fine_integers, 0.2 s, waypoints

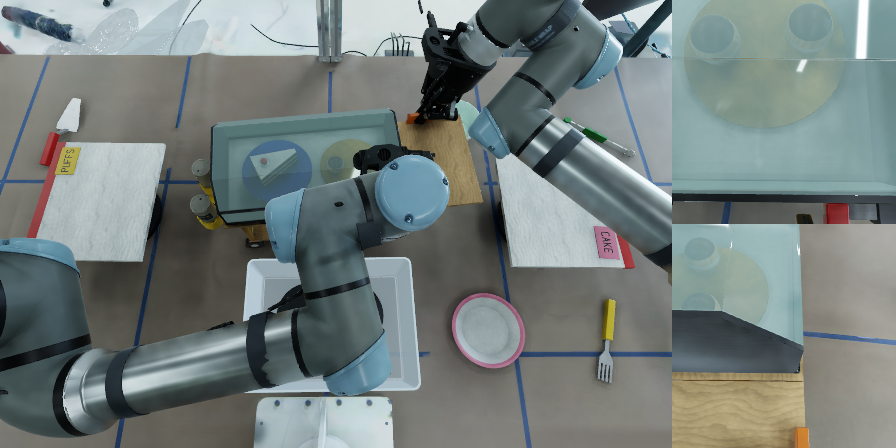R 642 -211 187, -3 34 -94, 100 9 0, 9. L 410 -105 170, 23 2 -97, 9 -100 0, 1. Camera 177 -26 811, 35 -1 -94, -2 -100 0
64162,-21113,18682,-19365,-21164,-3345,946,41026,-10455,16999,-31048,-1365,-3606,69

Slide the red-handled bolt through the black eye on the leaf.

64252,-21315,18558,-19430,-21155,-3328,0,40904,-11127,17104,-31091,-1337,-3615,0
